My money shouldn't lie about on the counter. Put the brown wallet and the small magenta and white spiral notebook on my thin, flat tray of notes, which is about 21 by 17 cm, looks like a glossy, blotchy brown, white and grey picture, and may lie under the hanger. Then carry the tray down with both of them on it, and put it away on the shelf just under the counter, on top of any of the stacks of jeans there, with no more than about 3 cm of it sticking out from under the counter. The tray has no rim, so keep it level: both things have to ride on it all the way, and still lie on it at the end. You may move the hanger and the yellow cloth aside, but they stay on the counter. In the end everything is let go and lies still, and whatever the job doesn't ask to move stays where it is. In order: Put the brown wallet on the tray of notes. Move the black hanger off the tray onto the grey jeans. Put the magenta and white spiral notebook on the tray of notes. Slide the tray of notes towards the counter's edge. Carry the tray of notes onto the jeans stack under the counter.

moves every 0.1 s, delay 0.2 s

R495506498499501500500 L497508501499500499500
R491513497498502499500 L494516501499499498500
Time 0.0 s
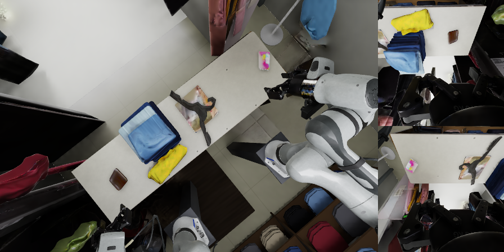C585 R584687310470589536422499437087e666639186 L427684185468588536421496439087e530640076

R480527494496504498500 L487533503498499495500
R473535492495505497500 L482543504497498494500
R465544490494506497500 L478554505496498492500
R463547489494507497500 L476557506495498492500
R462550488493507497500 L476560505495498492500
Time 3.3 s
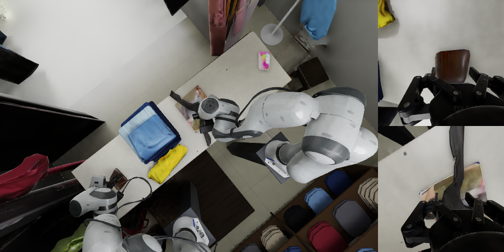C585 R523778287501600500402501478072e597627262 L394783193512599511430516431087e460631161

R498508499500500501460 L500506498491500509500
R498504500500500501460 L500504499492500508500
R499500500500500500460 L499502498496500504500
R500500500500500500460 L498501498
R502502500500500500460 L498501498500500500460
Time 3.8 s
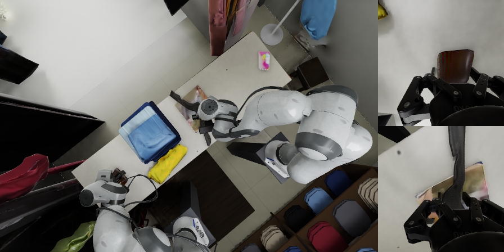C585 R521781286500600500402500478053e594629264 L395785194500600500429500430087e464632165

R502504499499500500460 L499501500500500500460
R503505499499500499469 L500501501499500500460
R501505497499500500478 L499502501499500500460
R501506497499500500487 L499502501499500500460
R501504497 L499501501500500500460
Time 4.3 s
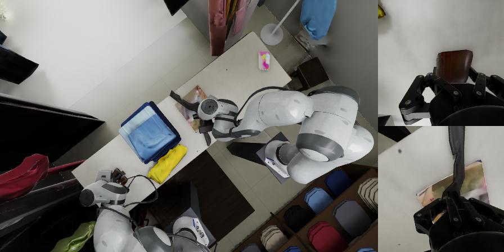C585 R521780287500600501402500478003e595629263 L394785193500600500429500430080e464632166

R501503497
R501503497
R501503497
R501503497
R501503497
R501503497
R501503497499500500540
R501503497499500500540
R501503497499500500540
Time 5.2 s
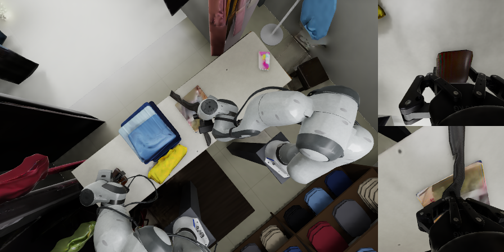C585 R522780287500600501402500478003e595629263 L394785193500600500429500430080e464632166

R502504499499500500540
R502504500499500499540
R502503500499500499539
R499502499499500500530
R496501498500500501521
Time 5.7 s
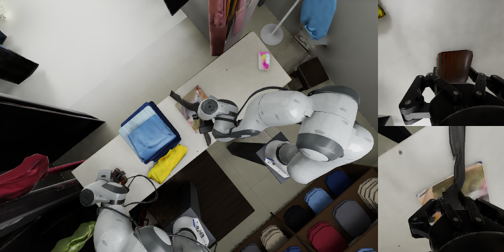C585 R523780287501600500402501478047e595629263 L394785193500600500429500430080e464632166

R497500500500500501512
R497498501
R499499501
hold
hold
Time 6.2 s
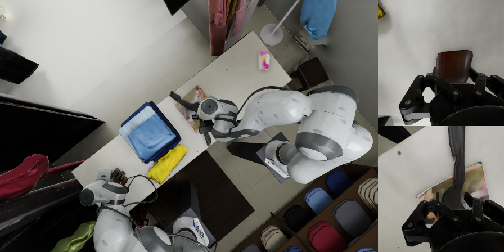C585 R522781286500600500402500478068e594629264 L394785193500600500429500430080e464632166

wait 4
R500502500
R500504500499500500500
R500505500
R500506501
R499505501
R499505501
R499505501
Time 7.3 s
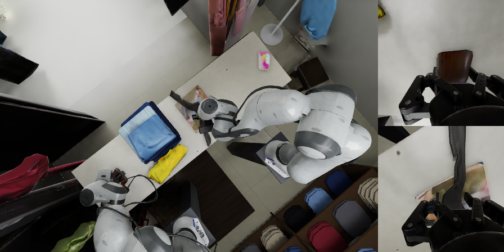C585 R522782286500600499402500478068e594630265 L394785193500600500429500430080e464632166

R500505501
R500506501
R500507501
R500500500
hold
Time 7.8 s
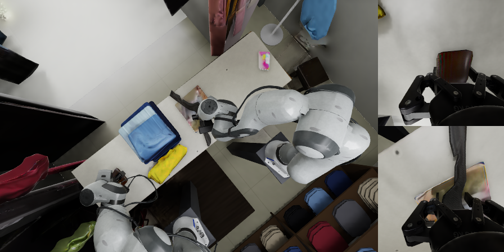C585 R522783286500600499402500478068e593630265 L394785193500600500429500430080e464632166

R500499500
hold
R501498501500500500460
R501497502501500500460
R501498501501500500460
R500500500500500500460
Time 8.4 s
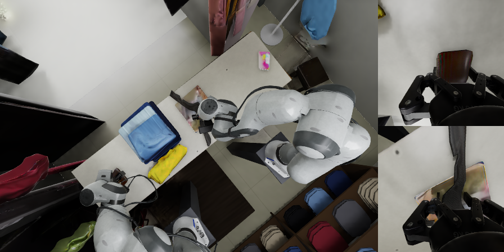C585 R522782287500600500402500478055e593630265 L394785193500600500429500430080e464632166

R501501500500500500460
R500501501500500500460
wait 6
R500491500 L500493501
R500483500 L500484501
R507472504500501500490 L501464501
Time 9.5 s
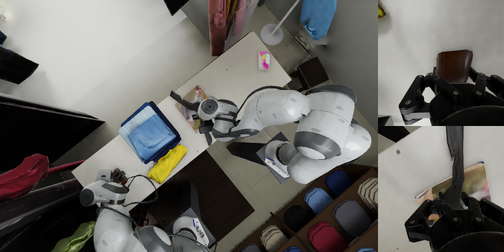C585 R522781287500600500402500478055e595628263 L394785193500600500429500430080e466630163

R514469506500502499490 L503450499
R530480517499504500490 L509438500
R541491524499506500490 L514436502
R550500531499507500490 L517435504499501500490
R549500532500507500490 L516436504
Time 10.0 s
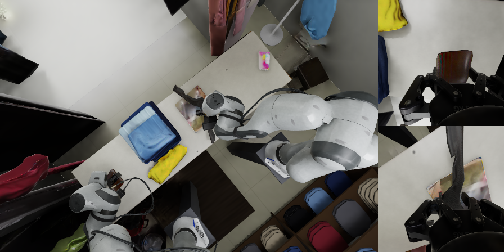C585 R532771294500600500401500484054e604623258 L397760195500600501428501430080e474621147

R547499531500507500490 L517437504
R548500531500507501490 L519438506499501500490
R549500531500507501490 L525442513
R548499531500507500490 L529446518
R545501529500507500490 L537457526499501501490
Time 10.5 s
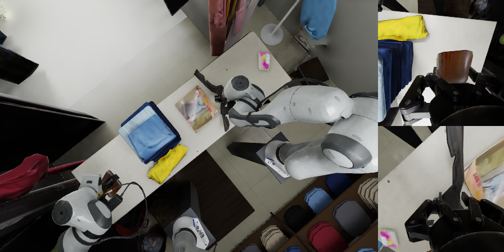C585 R557771311500600500400500498054e612620258 L407727200501600501427501432080e482615121

R541503527500506500490 L541464531
R528510518500504500490 L545477537499501500490
R516516510500503500490 L546484540
R504521504 L547494542
R503521503 L547498543500501500490
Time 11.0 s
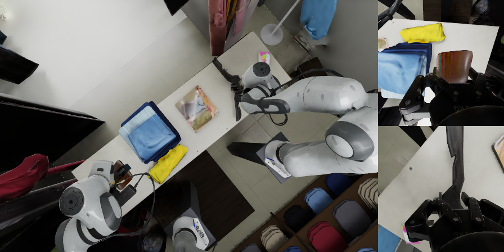C585 R575775323500600500400500507054e616621263 L429711217500600500425500433080e486615116

R501519502 L547500543
R500518500 L546499544
R499509500 L546500544
R500502500 L547500545500501500490
R500498500500500500533 L547500544
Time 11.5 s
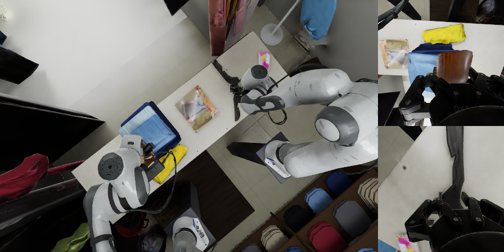C585 R576784324500600500400500508054e613625270 L454710240500600500425500434080e488614128

R500499499500500500533 L546499544
R500492499500500500533 L546499544
R500484499500500500525 L547499544500501500490
R503470501500500500517 L546502545
R505462503499500500508 L545506544
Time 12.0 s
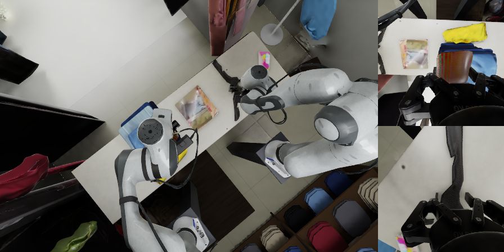C585 R575781324500600501400500508079e614624268 L480711263500600500423500436080e492618146

R515469513 L542514545499501500490
R522481522 L542520545
R533496537 L537530543
R537501544 L533536541
R539503547 L526544537500501500490
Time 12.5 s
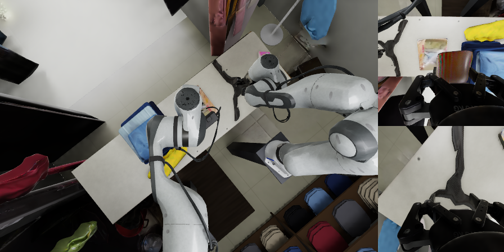C585 R585768334500600500400500508087e619620262 L503720285500600499422500437080e498627167

R539503546 L522549535
R539502546 L516554530
R538502546 L512556527501501500490
R536502544 L508558523
R533502541 L506559522
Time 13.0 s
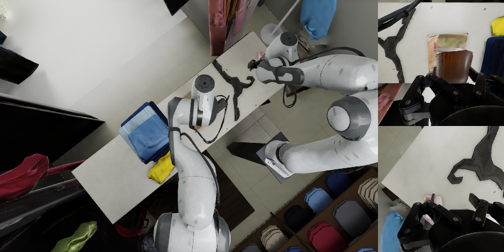C585 R606770358500600500400500508087e624625274 L514747300500600499421500439080e502645186

R524511529500499500500 L505555520500501500490
R515520520 L505550519
R504525508 L503533514
R501520504 L501522510
R500509500 L500507505
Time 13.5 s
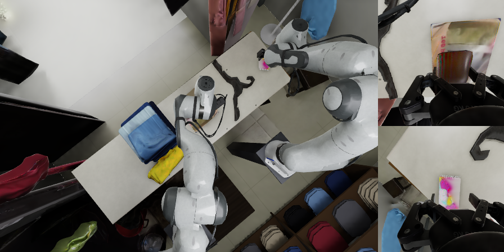C585 R617777372501600500400501507087e626632284 L517775309500600499420499440080e504662197

L499500502
L499498501
L499498500
hold
hold
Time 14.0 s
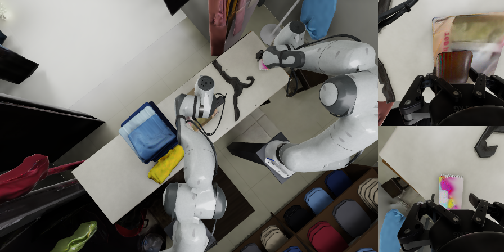C585 R617779372500600500400500507087e626635287 L517777310500600500420500440080e504667199

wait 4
R500505502 L499505501
R501510505 L499510503
R501515506 L499514504
R500516505 L499513506
R499509502500501501460 L500507504501501500514
R500503502500501500460 L500502502501501500507
R500500502500501500460 L500501501500500500507
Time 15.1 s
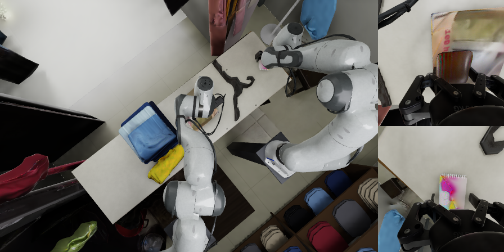C585 R617785373500600500400500507084e626637290 L516782311500600500420500440080e504670200

R500501501500500500460
R499501500500500500460
R500501500500500500460
R500501500500500500460
hold
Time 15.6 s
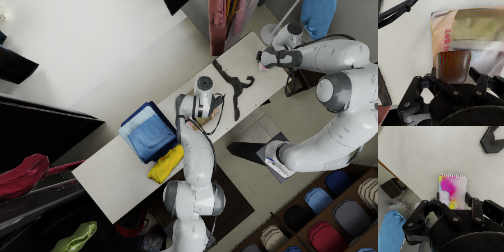C585 R617784373500600500400500507065e626638290 L516782311500600499420500440087e504671200

hold
hold
hold
R500492500 L500492499
R500483500 L501484499
R495466497 L502471493501502502460
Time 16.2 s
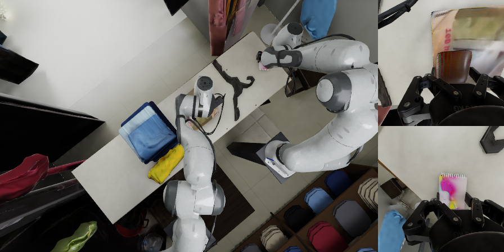C585 R617784373500600500400500507065e626636288 L516781311500600500420500440087e504669200

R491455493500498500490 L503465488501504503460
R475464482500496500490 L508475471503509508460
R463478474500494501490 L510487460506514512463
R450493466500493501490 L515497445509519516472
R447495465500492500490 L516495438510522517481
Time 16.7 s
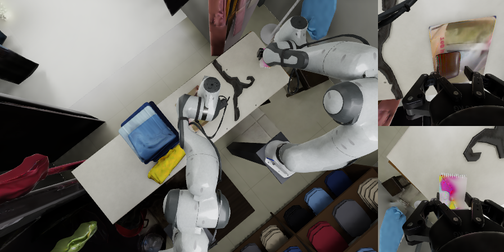C585 R608769367500600500400500502065e624629279 L519768303490599504413493451058e508654191

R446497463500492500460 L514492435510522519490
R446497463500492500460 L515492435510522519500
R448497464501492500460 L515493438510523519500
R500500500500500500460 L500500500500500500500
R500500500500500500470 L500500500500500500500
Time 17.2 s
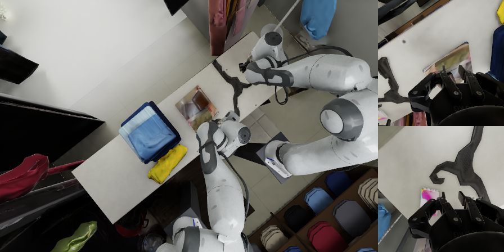C585 R580768349500600500401500486030e618625272 L529765271465589530406467488038e518635172

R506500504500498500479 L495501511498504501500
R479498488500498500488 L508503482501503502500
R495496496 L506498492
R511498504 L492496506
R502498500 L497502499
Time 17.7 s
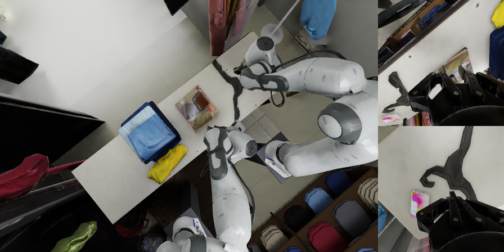C585 R579769349500600500401500486000e616625271 L530765272464589530407466488038e520633168

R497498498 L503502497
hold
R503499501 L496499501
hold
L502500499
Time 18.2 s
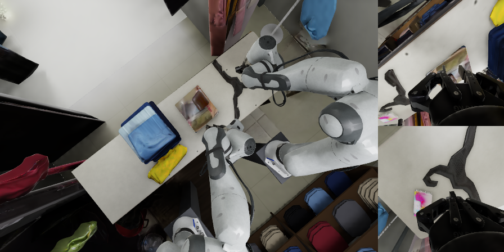C585 R580768349500600500401500486000e616625271 L529765272465589529406467488038e520633169

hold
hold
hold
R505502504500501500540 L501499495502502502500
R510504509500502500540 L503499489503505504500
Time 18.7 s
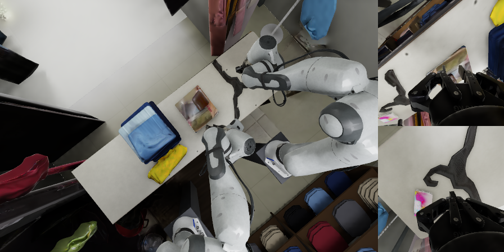C585 R580768349500600500401500486000e617625271 L529765271465589529406467489038e520632167

R515507514500503500540 L507499476506510509500
R515509516500504500540 L509498468507513513500
R515509516500504500540 L513497461510516517500
R515508516500503501540 L514497458511518520500
R515508516500503501540 L516499461512518522500
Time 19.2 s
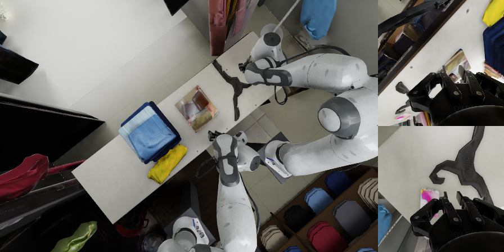C585 R587771354500600499400500492038e618627275 L533765259457579544413451503038e525630160

R515509516500503500540 L517502463512516523500
R515509516500503500532 L520504471512514525500
R515508516500503500523 L521508473512513526500
R517508516500504500514 L523510477511512526500
R515508516500504500505 L524510479511511526500
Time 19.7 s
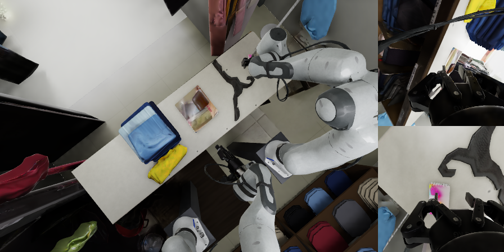C585 R595775362500600499400500497082e619630280 L543766240446545571446417512038e539634150

R513508514 L521510483510509524500
R512507513500502500500 L519512484510508523500
R507504507 L511521493507505519500
R501502503 L505529501505502517500
L500529508503499512500
